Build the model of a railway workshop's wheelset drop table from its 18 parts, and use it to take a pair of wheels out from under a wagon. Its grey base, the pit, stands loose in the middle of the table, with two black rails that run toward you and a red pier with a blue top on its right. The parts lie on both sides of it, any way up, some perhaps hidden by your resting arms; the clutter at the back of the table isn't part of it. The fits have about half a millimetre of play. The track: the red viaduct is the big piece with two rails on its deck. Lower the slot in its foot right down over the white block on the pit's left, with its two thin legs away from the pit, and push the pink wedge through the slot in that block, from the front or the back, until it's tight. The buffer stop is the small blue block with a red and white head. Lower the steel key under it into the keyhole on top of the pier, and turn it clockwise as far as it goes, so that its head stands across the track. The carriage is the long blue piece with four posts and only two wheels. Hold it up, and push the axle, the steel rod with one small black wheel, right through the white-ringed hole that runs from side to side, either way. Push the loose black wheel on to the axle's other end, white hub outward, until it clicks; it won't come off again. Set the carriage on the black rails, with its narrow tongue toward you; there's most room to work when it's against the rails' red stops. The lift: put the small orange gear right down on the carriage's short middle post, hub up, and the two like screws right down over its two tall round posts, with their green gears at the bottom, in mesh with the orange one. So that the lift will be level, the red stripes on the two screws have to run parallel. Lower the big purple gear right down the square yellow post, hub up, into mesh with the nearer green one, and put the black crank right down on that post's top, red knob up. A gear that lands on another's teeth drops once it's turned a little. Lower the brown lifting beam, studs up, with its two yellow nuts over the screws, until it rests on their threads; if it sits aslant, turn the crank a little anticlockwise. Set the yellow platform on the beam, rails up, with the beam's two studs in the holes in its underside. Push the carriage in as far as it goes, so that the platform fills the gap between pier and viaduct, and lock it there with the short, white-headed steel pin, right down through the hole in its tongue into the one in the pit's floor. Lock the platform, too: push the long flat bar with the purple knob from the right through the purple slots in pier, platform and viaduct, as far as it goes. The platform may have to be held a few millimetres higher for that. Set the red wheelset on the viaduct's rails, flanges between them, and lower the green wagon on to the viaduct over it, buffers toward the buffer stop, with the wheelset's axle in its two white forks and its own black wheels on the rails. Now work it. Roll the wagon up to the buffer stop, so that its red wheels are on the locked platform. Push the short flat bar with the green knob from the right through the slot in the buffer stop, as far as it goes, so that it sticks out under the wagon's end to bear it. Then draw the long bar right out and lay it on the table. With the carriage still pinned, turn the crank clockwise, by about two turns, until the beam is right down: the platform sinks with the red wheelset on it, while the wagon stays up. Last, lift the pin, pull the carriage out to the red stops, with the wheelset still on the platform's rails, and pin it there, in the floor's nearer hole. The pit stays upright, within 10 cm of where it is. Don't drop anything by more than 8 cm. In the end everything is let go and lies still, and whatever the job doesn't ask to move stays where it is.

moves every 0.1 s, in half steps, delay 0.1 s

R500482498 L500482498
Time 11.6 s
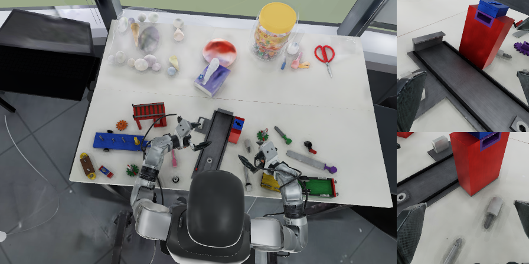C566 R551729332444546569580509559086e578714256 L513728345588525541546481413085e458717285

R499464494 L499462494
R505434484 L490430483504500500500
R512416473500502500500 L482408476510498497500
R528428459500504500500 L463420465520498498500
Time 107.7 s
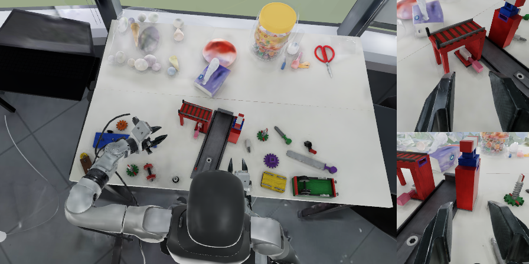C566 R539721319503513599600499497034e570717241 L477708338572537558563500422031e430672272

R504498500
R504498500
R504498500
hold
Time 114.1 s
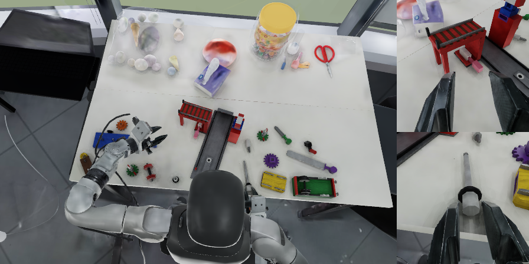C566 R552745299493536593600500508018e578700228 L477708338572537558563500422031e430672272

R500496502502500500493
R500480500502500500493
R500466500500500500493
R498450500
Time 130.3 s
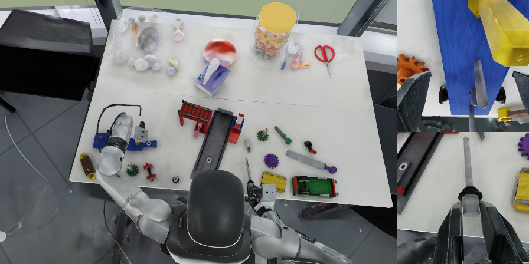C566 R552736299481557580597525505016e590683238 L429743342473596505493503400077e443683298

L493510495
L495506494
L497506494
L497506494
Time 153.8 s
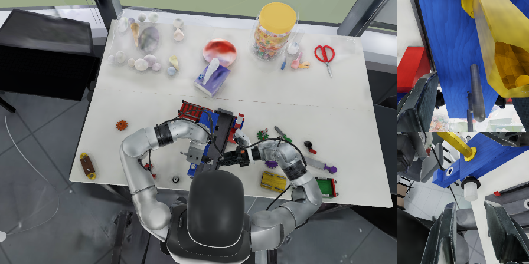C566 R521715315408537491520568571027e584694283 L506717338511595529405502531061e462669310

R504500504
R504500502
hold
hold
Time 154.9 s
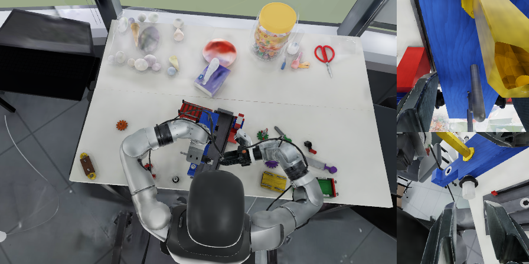C566 R522715316408538493522565573027e585693282 L506717338511595529405502531061e462669310

R542490520535512485500
R555488525541512484500
R561484529541512484500
R567482532541512486500
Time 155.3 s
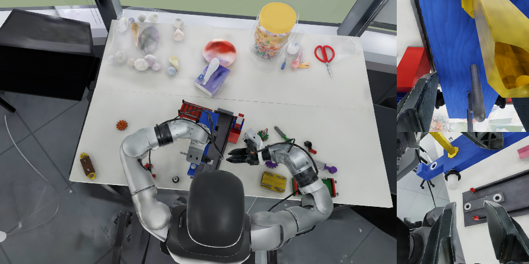C566 R531714320412547508533548582027e589689276 L506717338511595529405502531061e462669310

R572482536541512486500
R551486527529508489500
R553488529527508489500
R557488529525508490500
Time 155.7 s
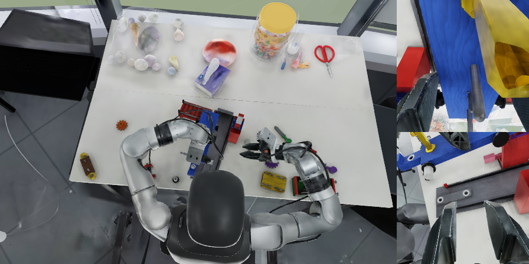C566 R541711324417550523540527588027e591686270 L506717338511595529405502531061e462669310

R563492528525510490500
R555492527523508492500
R544494522519508492500
R538494519515506493500
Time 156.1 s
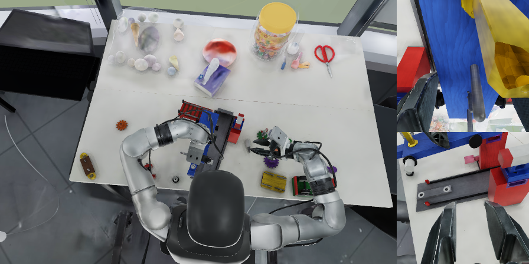C566 R551710328420551533545513588027e592685267 L506717338511595529405502531061e462669310

R532496515512506495500
R527496514510506497500
R525498510508506497500
R523498508506504495500
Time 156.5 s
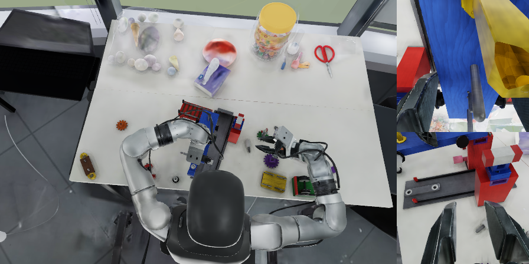C566 R555709331422550539547505588027e592684266 L506717338511595529405502531061e462669310

R523498508506504495500
R523500510506504495500
R519498508506504497500
R512500505
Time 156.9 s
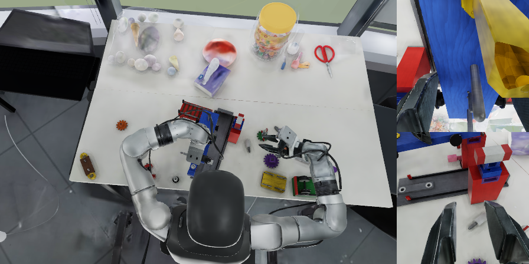C566 R558709332424550541548501587027e592684266 L506717338511595529405502531061e462669310

R506500503
R506500501
R506502501
R506502501
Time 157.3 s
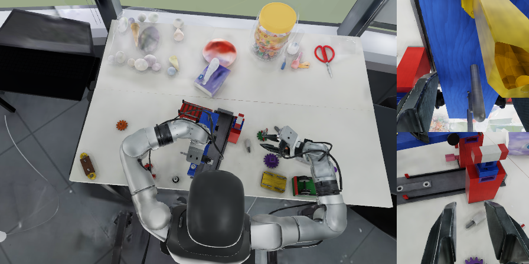C566 R559709332424550542549500587027e592685266 L506717338511595529405502531061e462669310

R504500502
hold
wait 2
L502498498508502499490
L504496496516502497490
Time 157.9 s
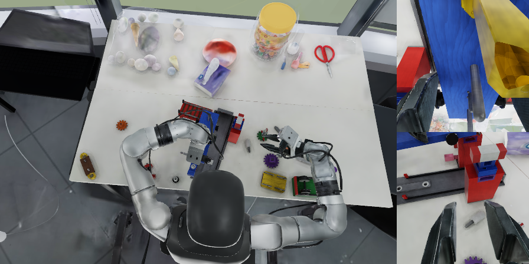C566 R559709332425550543549500587027e592685266 L506717338511595529405502531061e461669310

L510492495530504493490
L512488499541504492490
L516484497545506492490
L516482497547506490490
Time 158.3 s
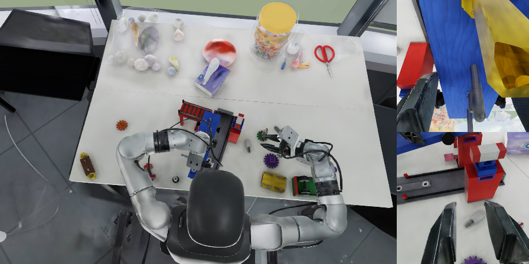C566 R559709332425550543549500587027e592684266 L508716336515589543406499534061e459670310

L516482499547506488490
L516484499549506487490e500512502
L520492496549506489490e511518505
L521498492547506492490
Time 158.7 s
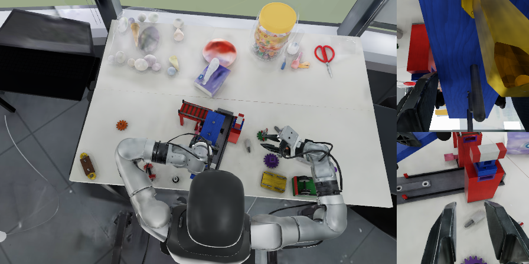C566 R559709332425550543549500587027e592684266 L510714335521574564407495537061e458674309

L530522495526504494490
L530542501506502497490
L521550510484498503490
L509548515470496507490
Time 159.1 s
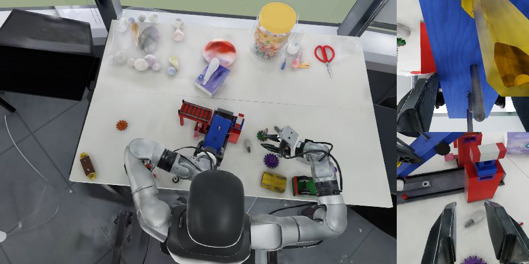C566 R559709332425550543549500587027e592684266 L516719334525566570408493539061e462679311

L503544510461496510490
L507536509459496508490e519476506
L507532509459496508490e523476506
L503534510459494508490
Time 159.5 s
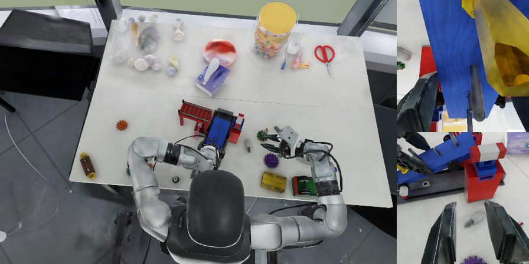C566 R559709332425550543549500587027e592684266 L516727336519582555407497538061e465678312

L497540506457494510490
L499534508459496510490
L499520508472496507490
L499516506484498503490
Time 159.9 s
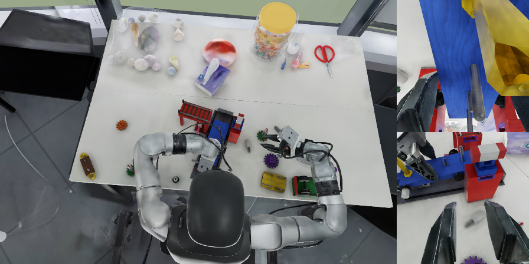C566 R559709332425550543549500587027e592684266 L517733336513593533406501535061e470676313

L498516504492498501490
L500516504
L498518504496498502490
L498518504494500503490
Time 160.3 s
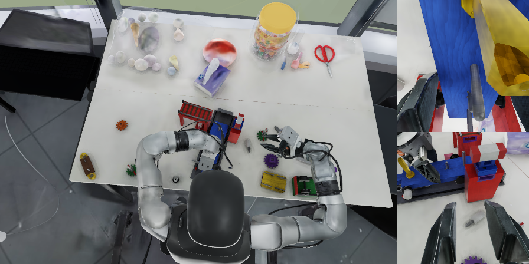C566 R559709332425550543549500587027e592684266 L517736337512595528406502534061e472677313

L498520504494500503490
L496516502
L498510500
L498504502
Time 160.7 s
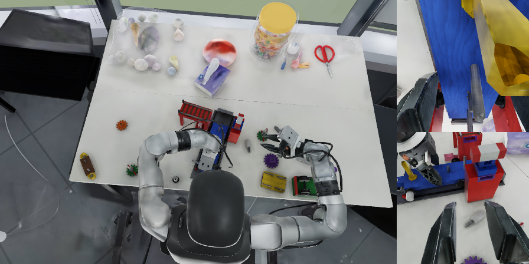C566 R559709332425550543549500587027e592684266 L517739337511596525406502534061e473678313

hold
hold
hold
hold
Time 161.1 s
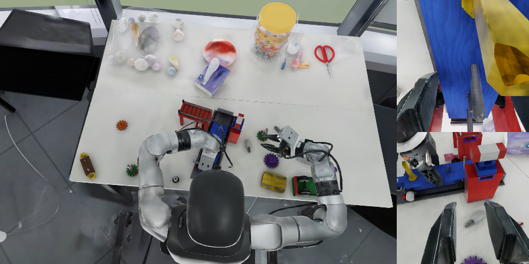C566 R559709332425550543549500587027e592684266 L516739337511596525406502534061e473678313

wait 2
L500506500
L500512498
L500514500
L498512502
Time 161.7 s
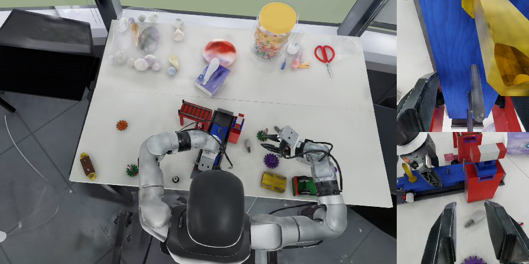C566 R559709332425550543549500587027e592684266 L516741337511596524406502534061e473679313

L500510502
L498510502
L500508502
L498508502
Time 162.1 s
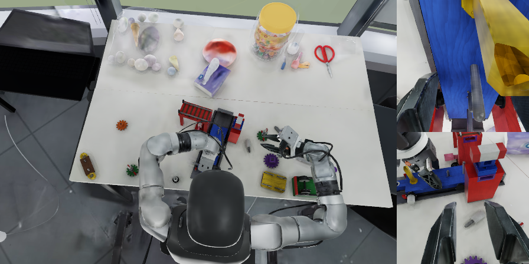C566 R559709332425550543549500587027e592684266 L516742336511596524406502534061e474680313

L498506502
L498504502
L498504500
L498504500
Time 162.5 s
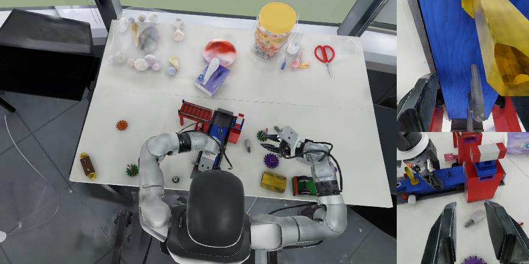C566 R559709332425550543549500587027e592684266 L517743337511596525406503534061e474680313

L498504498
L498504498
L498504500
L498504500
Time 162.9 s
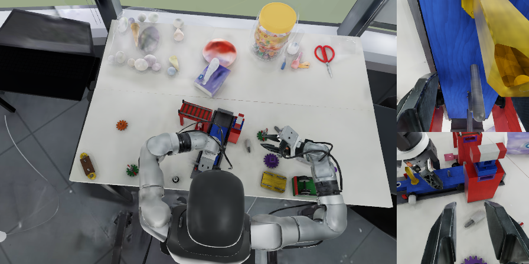C566 R559709332425550543549500587027e592684266 L517743337511596525406503534061e474680313

L500500500
hold
L500498498
L500498498
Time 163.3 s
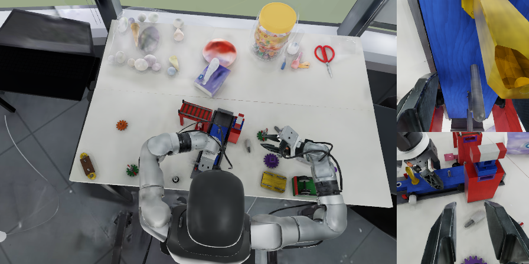C566 R559709332425550543549500587027e592684266 L517743337511596525406502534061e474680313

hold
L500498498500500500514
L500498498500500500513
L500492496500500498509
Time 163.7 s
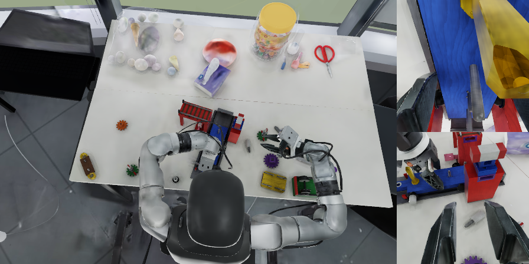C566 R559709332425550543549500587027e592684266 L517743337511596525406502534067e474680313

L500486496
L497464490
L499442484
L503454484
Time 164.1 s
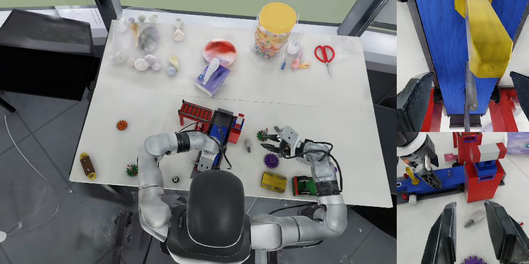C566 R559709332425550543549500587027e592684266 L515739337511596526406501534072e472679313

L505478488
L506492495
L504494500
L504494500
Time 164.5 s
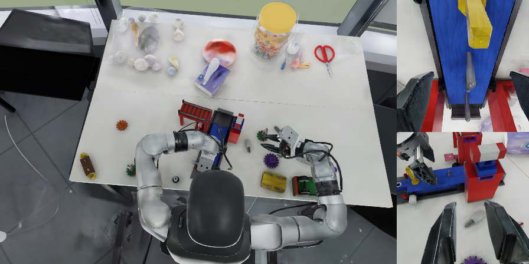C566 R559709332425550543549500587027e592684266 L515736335511596525406502534072e471676313

L504494500
L502494500
hold
hold
hold
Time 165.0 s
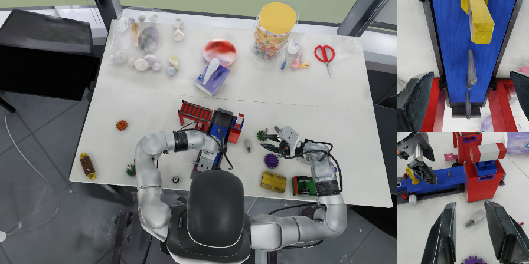C566 R559709332425550543549500587027e592684266 L516735335512596525406503534072e471676313

hold
L500478500500500500461
L500458500500500500461
L493444495500502500475
L487444489500502500493
